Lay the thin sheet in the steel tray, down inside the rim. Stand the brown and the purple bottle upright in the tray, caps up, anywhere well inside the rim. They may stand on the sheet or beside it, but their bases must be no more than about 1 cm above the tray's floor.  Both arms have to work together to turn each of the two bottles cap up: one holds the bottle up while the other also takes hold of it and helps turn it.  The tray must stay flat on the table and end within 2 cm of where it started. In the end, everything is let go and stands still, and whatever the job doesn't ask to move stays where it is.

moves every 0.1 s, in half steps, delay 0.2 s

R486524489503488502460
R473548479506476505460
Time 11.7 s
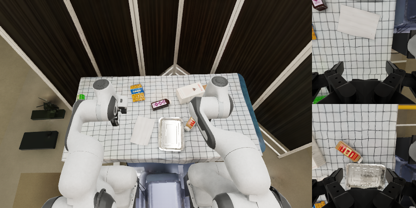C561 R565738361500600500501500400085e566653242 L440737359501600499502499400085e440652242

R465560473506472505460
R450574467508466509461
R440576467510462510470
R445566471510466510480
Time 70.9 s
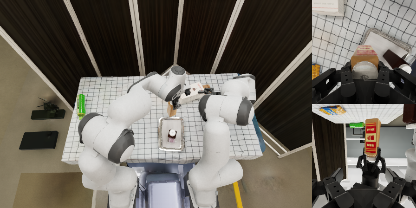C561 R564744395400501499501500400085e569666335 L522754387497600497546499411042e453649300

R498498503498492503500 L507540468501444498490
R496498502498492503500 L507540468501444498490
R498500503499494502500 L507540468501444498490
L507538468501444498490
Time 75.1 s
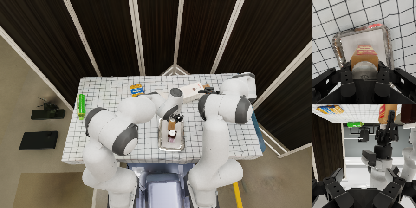C561 R564744396400500496504500400085e569669337 L522783373499600494597500475049e456652308

L498500496500500500516
L498502496499500502507
L498502496
L498502496
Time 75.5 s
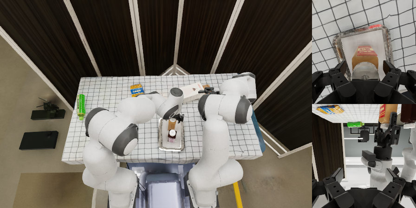C561 R564744396400500496504500400085e569669337 L522783373499600494597500474074e456652307

hold
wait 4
L500466500
L500430500
L502396501
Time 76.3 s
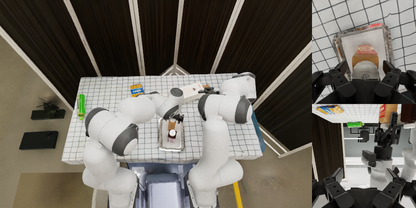C561 R563744396400500496504500400085e569669337 L522783373498600494597500474074e456651306

L503372500
L504364498
L502368497
L501408496499502494500
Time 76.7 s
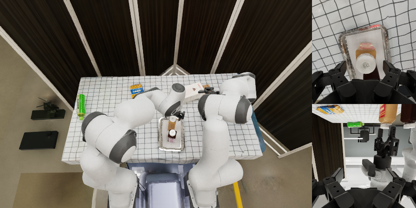C561 R563744396400500496504500400085e569669337 L522768373496600495597503476074e455649299

L502450497498502493500
L502484497496504495500
L502504497494504495500
L504508498494504495500
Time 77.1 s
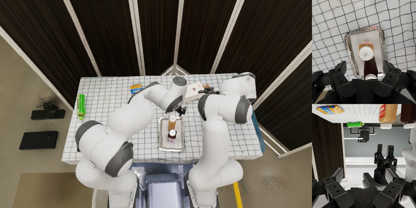C561 R563744396400500496504500400085e569669337 L522755373496600497597503476074e453646290

L506508499495502494500
L504508501495502494500
L503506502
L503506502
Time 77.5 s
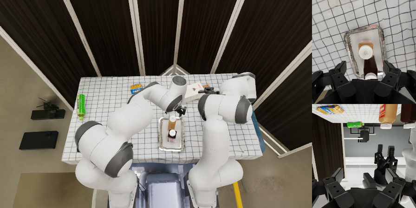C561 R563744396400500496504500400085e569669337 L522755373497600495597501475074e453646290

L504502501
L506500502
L506498502
L505498504
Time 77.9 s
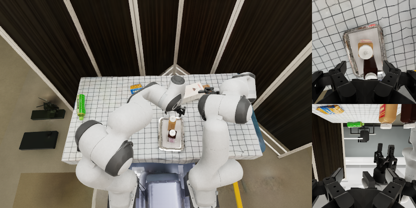C561 R563744396400500496504500400085e569669337 L522756372498600493597500475074e453646291

L502498504
hold
hold
hold
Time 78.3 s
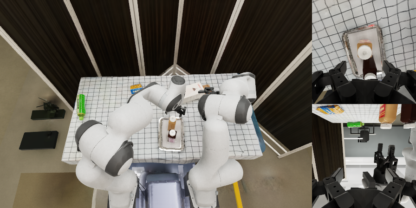C561 R563744396400500496504500400085e569669337 L522756373499600494597500474074e453646291

hold
hold
hold
hold
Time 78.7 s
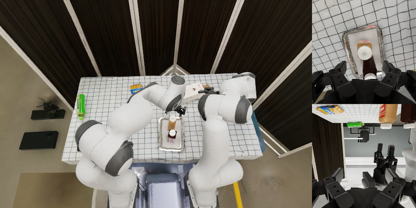C561 R563744396400500496504500400085e569669337 L522756373499600494597500475074e453646291

hold
hold
hold
hold
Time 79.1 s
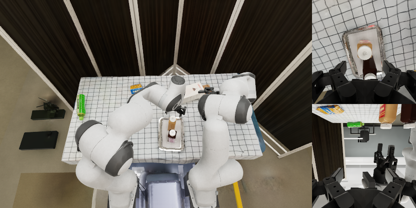C561 R563744396400500496504500400085e569669337 L522756373499600494597500475074e453646291

hold
hold
hold
hold
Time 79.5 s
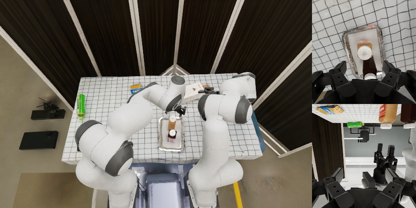C561 R563744396400500496504500400085e569669337 L522756373499600494597500475074e453646291

done
